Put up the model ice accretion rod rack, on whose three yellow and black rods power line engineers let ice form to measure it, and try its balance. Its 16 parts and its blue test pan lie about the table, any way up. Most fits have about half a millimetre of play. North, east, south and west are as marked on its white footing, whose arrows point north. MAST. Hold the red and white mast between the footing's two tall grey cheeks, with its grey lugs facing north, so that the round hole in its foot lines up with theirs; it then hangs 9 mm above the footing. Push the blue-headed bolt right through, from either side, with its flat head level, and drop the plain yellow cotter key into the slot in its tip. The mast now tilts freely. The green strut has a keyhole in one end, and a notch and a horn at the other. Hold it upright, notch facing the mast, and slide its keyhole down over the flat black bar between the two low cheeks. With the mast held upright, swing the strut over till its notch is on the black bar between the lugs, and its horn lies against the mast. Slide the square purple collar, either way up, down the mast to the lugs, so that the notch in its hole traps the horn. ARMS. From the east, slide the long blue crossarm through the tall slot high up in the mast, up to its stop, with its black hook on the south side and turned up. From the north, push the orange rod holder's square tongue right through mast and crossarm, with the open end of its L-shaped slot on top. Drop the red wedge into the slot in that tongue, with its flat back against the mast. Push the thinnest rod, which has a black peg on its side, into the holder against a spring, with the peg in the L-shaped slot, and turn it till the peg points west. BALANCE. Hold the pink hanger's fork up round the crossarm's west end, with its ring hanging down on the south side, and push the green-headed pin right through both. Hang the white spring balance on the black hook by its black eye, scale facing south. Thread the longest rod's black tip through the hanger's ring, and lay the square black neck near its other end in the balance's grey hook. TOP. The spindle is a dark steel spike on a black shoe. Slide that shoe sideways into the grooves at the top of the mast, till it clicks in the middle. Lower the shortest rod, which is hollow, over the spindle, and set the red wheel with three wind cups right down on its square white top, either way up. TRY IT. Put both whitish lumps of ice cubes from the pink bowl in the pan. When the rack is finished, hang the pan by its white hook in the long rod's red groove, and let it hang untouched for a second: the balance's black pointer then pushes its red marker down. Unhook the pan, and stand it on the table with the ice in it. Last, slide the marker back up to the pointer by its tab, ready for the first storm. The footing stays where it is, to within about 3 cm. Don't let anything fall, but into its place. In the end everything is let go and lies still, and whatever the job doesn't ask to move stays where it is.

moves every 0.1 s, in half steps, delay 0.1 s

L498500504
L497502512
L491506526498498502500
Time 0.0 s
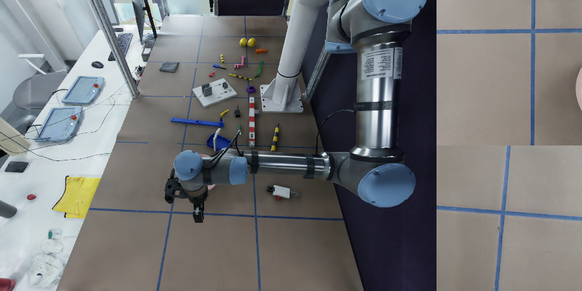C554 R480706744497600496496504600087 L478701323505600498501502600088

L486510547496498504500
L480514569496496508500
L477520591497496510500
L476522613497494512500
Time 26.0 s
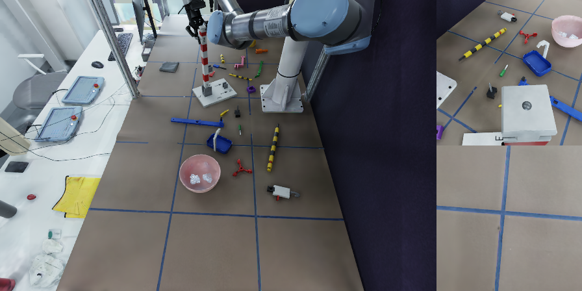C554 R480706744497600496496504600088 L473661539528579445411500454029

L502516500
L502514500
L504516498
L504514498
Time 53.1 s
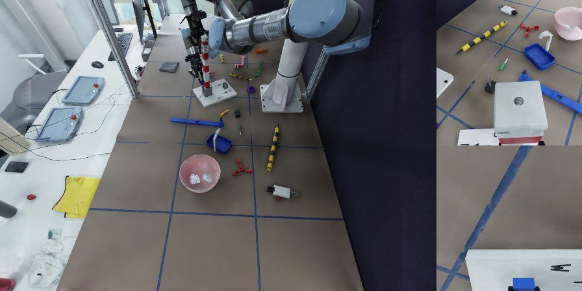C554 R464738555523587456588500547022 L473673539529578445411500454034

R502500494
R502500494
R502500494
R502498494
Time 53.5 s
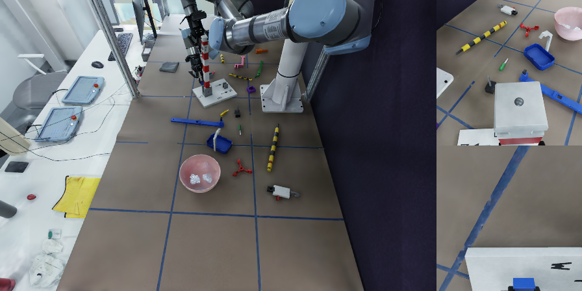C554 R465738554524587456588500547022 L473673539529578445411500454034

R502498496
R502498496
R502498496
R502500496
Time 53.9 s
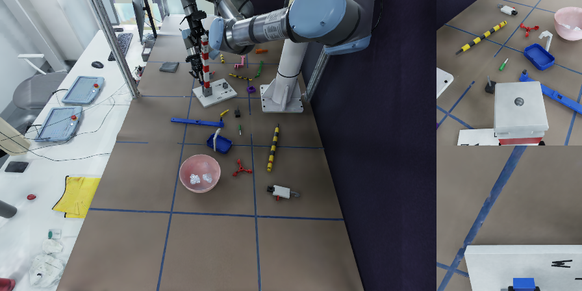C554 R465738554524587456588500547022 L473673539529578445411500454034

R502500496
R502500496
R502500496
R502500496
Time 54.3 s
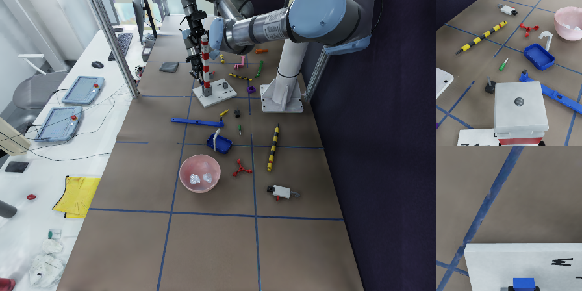C554 R466738553523587456588500547022 L473673539529578445411500454034

R502500496
R502500496
R502498496
R502498496
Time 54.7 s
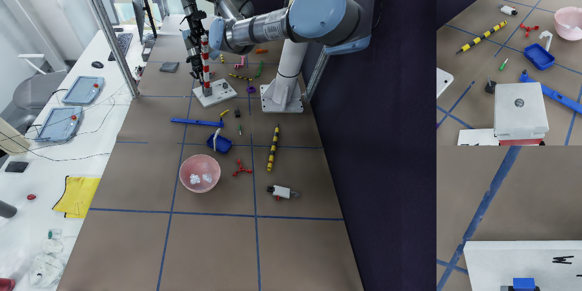C554 R466738552523587456588500547022 L473673539529578445411500454034

R502498496
R502500496
R502500496
R502500496
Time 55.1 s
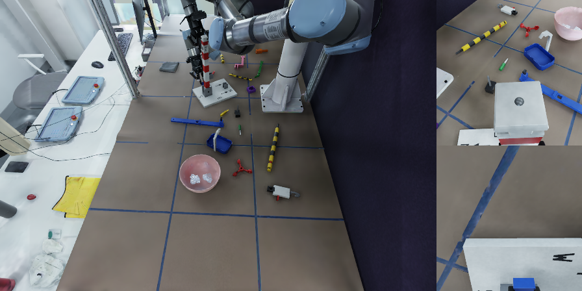C554 R467738551523587456588500547022 L473673539529578445411500454034

hold
R500500498
R500500498
R502500496
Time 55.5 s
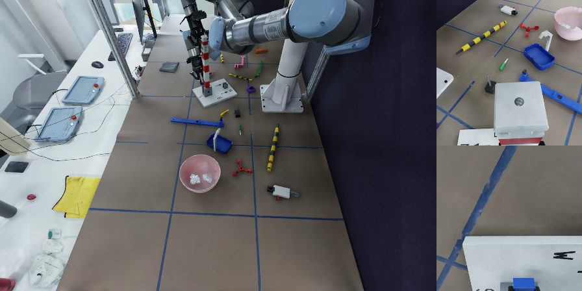C554 R467738550523587456588500547022 L473673539529578445411500454034

R502500496
R502500496
R502500496
R502500496
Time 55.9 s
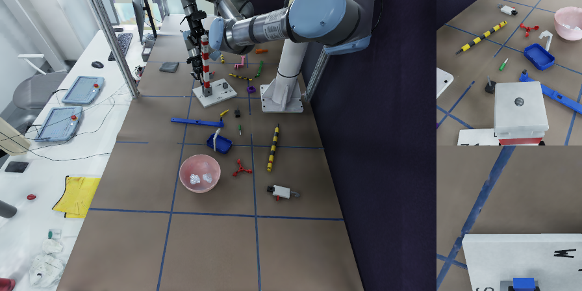C554 R467738549523587456588500547022 L473673539529578445411500454034

hold
R502500498
R502500498
R502500496
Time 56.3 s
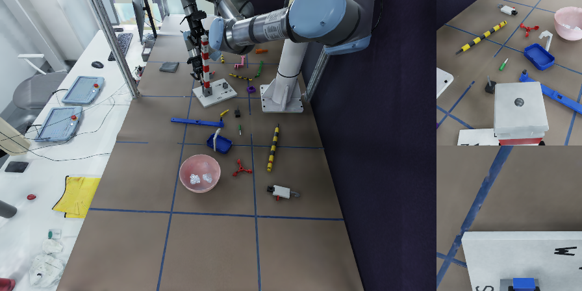C554 R468738549523587456588500547022 L473673539529578445411500454034

R502500496
hold
hold
hold
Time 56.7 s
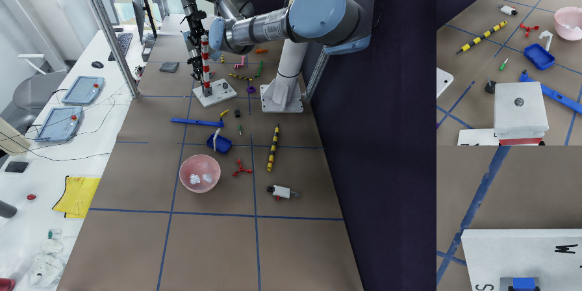C554 R468738548523587456588500547022 L473673539529578445411500454034

hold
L492500494502500498500
L485500491
L475502483504500494500
L467504478506498494500
L463506476506498492500
L467506478506498494500
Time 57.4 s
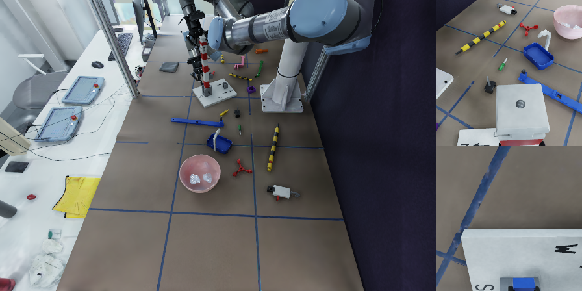C554 R468738548523587456588500547022 L471673538530579446411502454034

L469508478504498492500
L469508480504500494500
L471508480504500494500
L471506483504500494500
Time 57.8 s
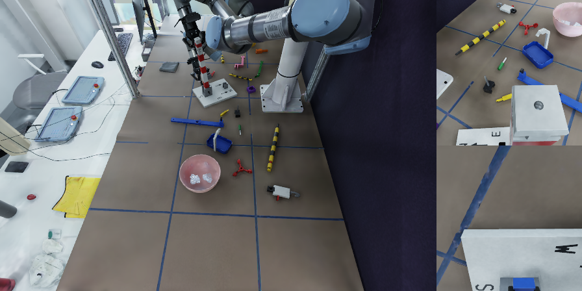C554 R468738548523587456588500547022 L468674535532579448412506454034

L473504485504500494500
L475504485502500494500
L477504489
L479504489502500496500
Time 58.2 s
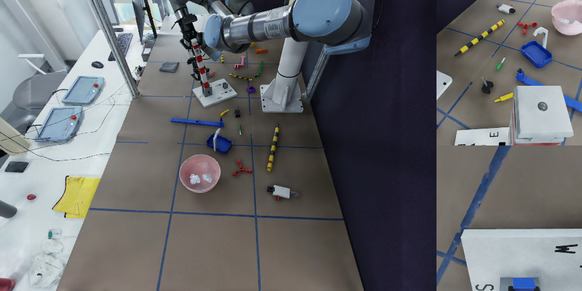C554 R468738548523587456588500547022 L464674533534579449412509454034

L481504491
L483504491502500496500
L484502493
L486502493
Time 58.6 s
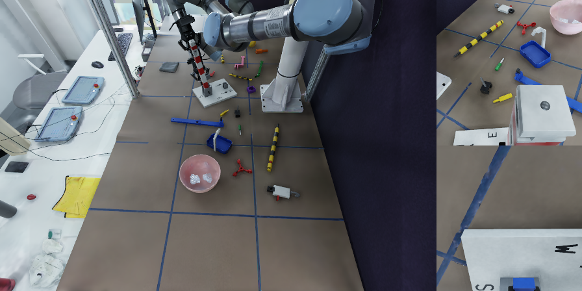C554 R468738548523587456588500547022 L462675532536578449412510454034

L488502493502500496500
L488502495
L490502495
L492502496
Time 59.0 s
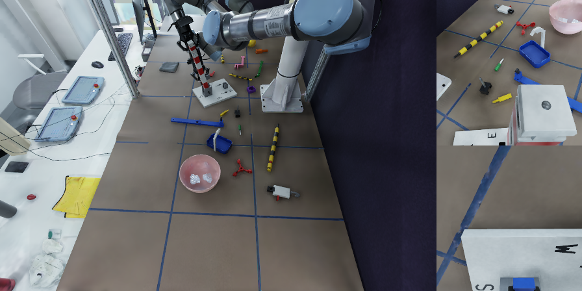C554 R468738548523587456588500547022 L461675532537578450412512454034

L492502496
L492502496
L492502496502498498500
L492502494
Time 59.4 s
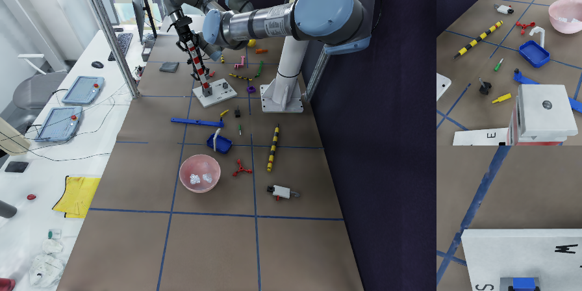C554 R468738548523587456588500547022 L460675531537578450412512454034

L492500494
L492500494
L492500496
L490502497
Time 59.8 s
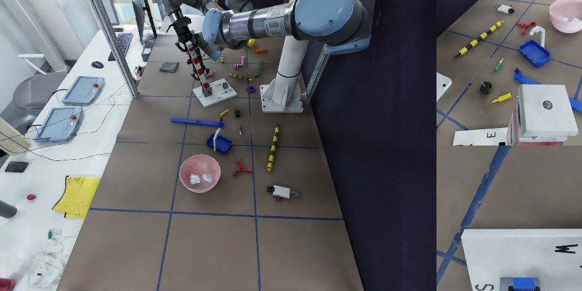C554 R468738548523587456588500547022 L459676531538578451412513454034

L490502497502500498500
L492502496
L494500498
hold
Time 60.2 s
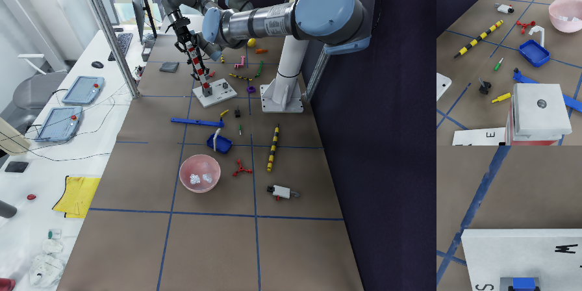C554 R468738548523587456588500547022 L458676530539578451413514454034

hold
hold
hold
hold
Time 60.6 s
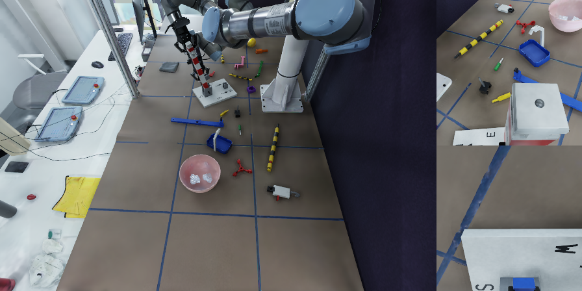C554 R468738548523587456588500547022 L458676530539578451413515454034

hold
hold
R498500502500500500521
R498500502500500500521
R498500502500500500521
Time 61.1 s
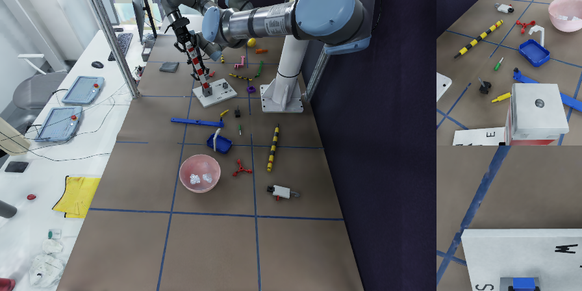C554 R468738548523587456588500547022 L458676530539578451413515454034

R498500502500500500521
R498500502500500500514
hold
hold
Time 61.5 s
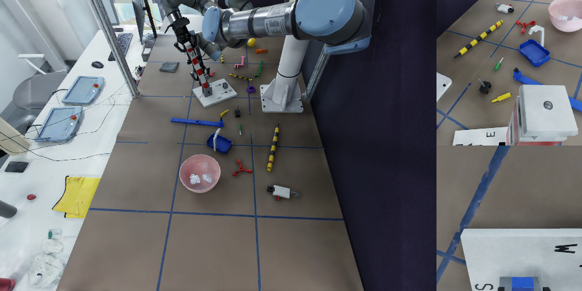C554 R468738548524587456588500547043 L458676530539578451413515454034

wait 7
R496488506
R495476512
R497456520500504506500
R501440528503508510500
R515446525503512516500
R525456519503516520500
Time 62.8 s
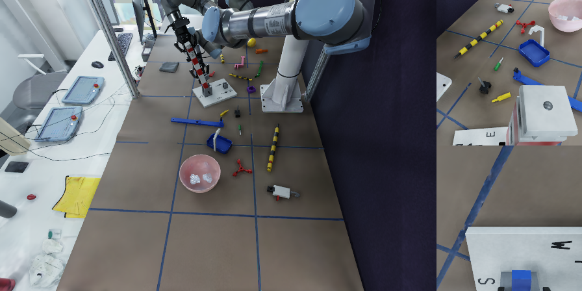C554 R468733550522587456589501546043 L458676530539578451413515454034

R535470512503520522500
R540480504503518520500
R544490500503520520500
R546494496503520520500
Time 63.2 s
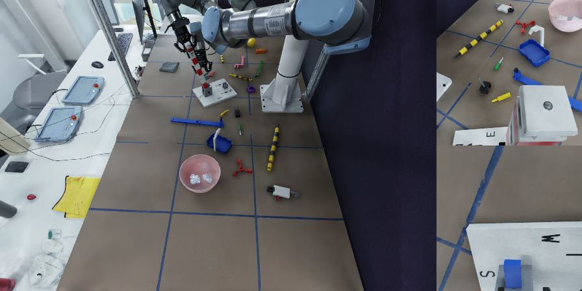C554 R471729551511589456591509540043 L458676530539578451413515454034

R548498493503520522500
R550500493503520522500
R544502494503518520500
R546502494503518520500
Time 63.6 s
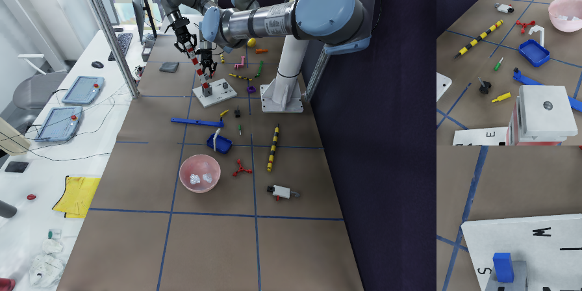C554 R476728551499590456593517532043 L458676530539578451413515454034

R546502494503518520500
R548502493503518522500
R550502493503520522500
R544502494503518520500
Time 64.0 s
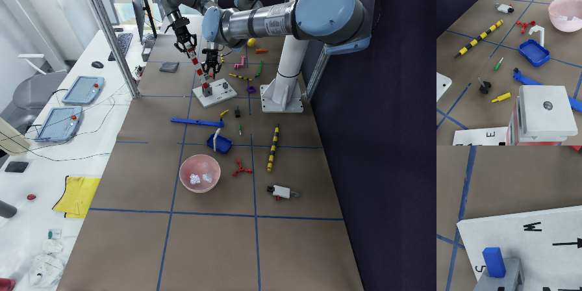C554 R481728550488590458594524526043 L458676530539578451413515454034

R546502494503518520500
R546502494503518520500
R548502493503518522500
R550502493503518522500
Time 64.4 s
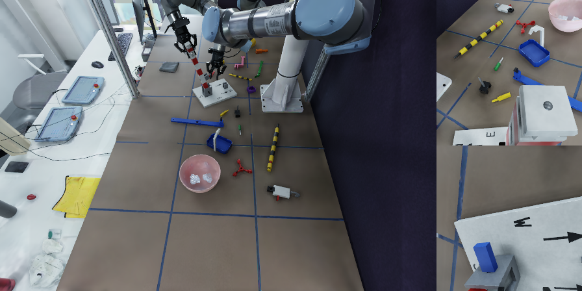C554 R486728549477589461593532519043 L458676530539578451413515454034

R544500494503516520500
R544500490503518518500
R543500486503520516500
R543500482503522516500
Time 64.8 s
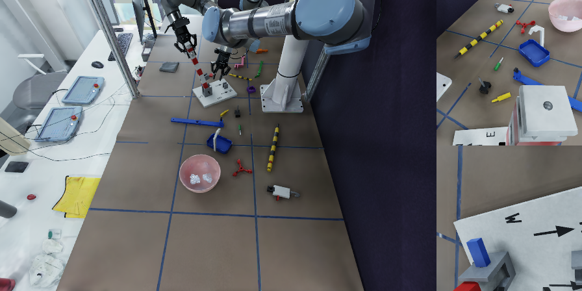C554 R491728548467587464591540513043 L458676530539578451413515454034

R543500480503522514500
R537500472502522508500
R530498466504520502500
R524498461504520496500
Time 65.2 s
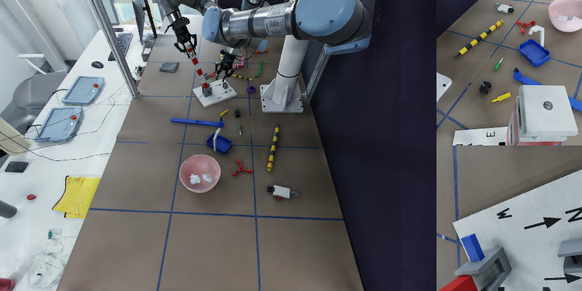C554 R495729546459585468589545505043 L458676530539578451413515454034

R522496455504520492500
R518496455501518490500
R516496453501518488500
R512498453501516486500
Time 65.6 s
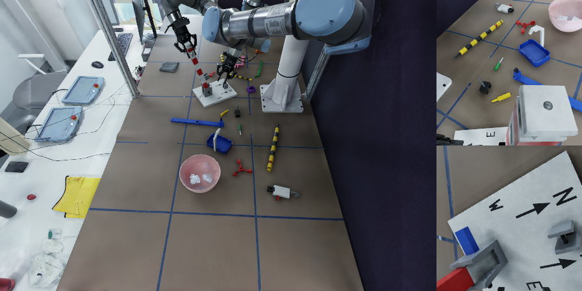C554 R497728541458587473590543498043 L458676530539578451413515454034

R510500453503516484500
R509500451503516482500
R507500452503516482500
R506498456503516482500
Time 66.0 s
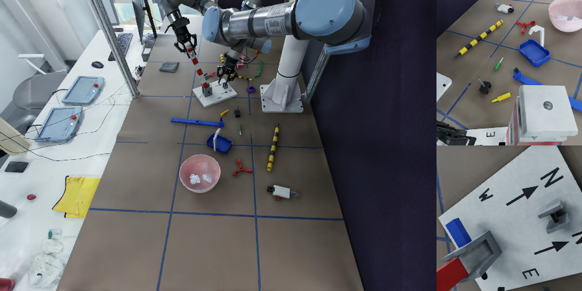C554 R499728535462589476593537492043 L458676530539578451413515454034

R504498456503516484500
R504498456503516482500
R502498454503516482500
R502498454503516482500
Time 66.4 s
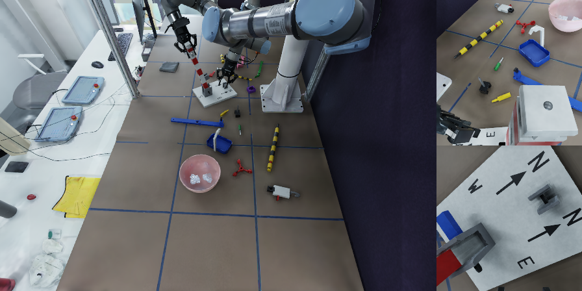C554 R499727529467592479594530487043 L458676530539578451413515454034

R501498452503518482500
R502498456501516484500
R500500456503516484500
R496500456505516482500
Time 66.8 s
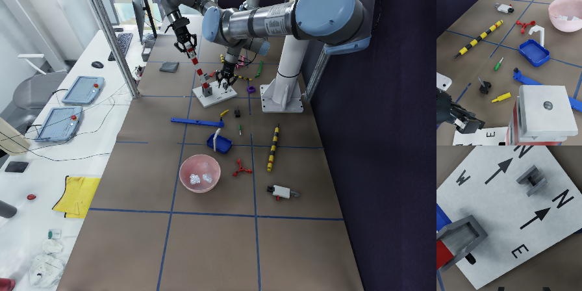C554 R499727524473595482595523480043 L458676530539578451413515454034

R494502456507516482500
R492502454507516480500
R492502454507516480500
R492500464505512484500
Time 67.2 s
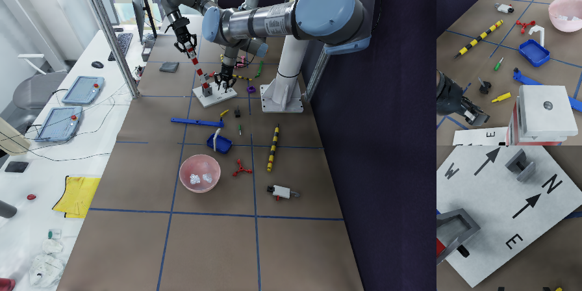C554 R499727518479597486595517475043 L458676530539578451413515454034

R490502464507512484500
R486502465507512484500
R484502463509514481500
R482502459511514479500
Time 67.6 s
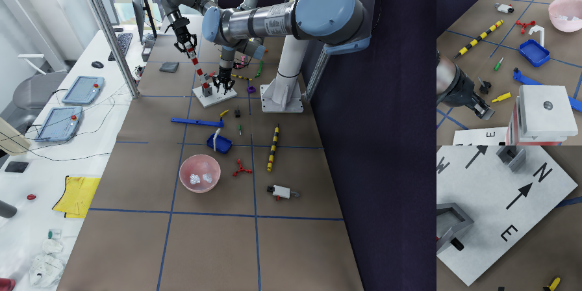C554 R497727514485598489595511470043 L458676530539578451413515454034

R482502459511514479500
R484502467509512483500
R484502467509512483500
R484504467509512483500
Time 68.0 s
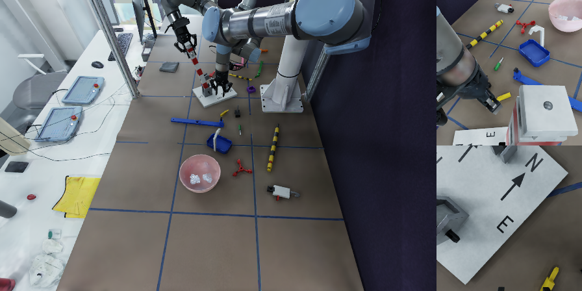C554 R495727509493600494594504465043 L458676530539578451413515454034

R482504463509512481500
R482504461511514479500
R482504459511514479500
R484504459513516479500
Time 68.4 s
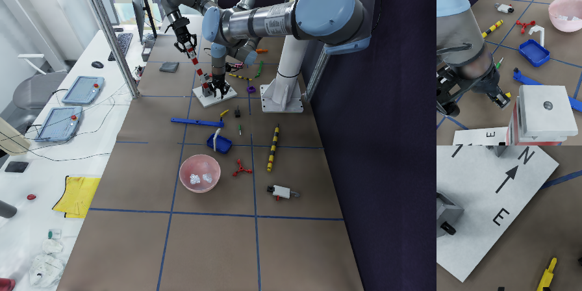C554 R493728504500600498592499461043 L458676530539578451413515454034

R486506457513518481500
R488506457515520481500
R490506458515520483500
R492504466513516487500
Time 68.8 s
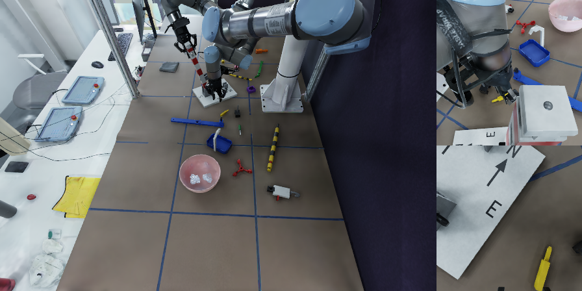C554 R491729499508600503589494454043 L458676530539578451413515454034

R498506470513518489500
R503508474514518493500
R507508474514518493500
R509508476514518495500
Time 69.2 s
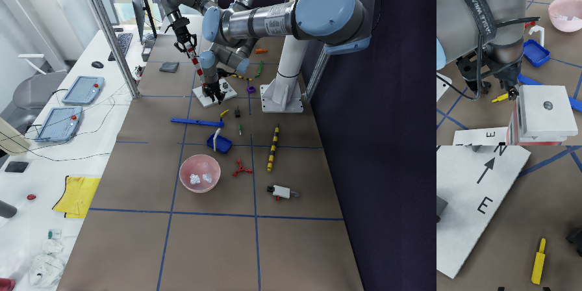C554 R490729495513599507585493447043 L458676530539578451413515454034

R513510475514518495500
R515510477512516495500
R513510479512514497500
R513508481510514497500
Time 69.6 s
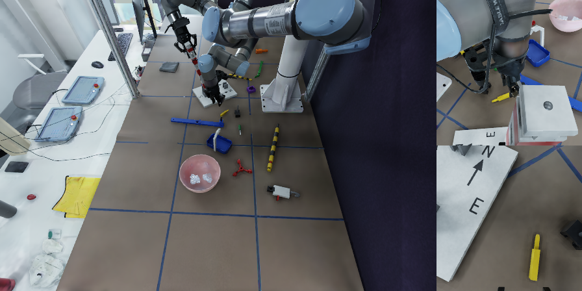C554 R491730493516598512580494441043 L458676530539578451413515454034

R513508483510512497500
R513508485510512497500
R511506487508510498500
R511506487508508498500
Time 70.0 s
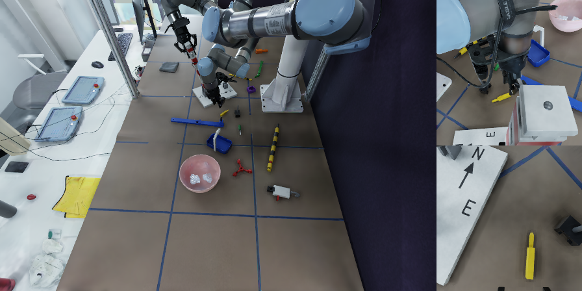C554 R492731491517597515577496436043 L458676530539578451413515454034

R511506489506508500500
R511506489506506500500
R510506491506506500500
R510504491506506500500
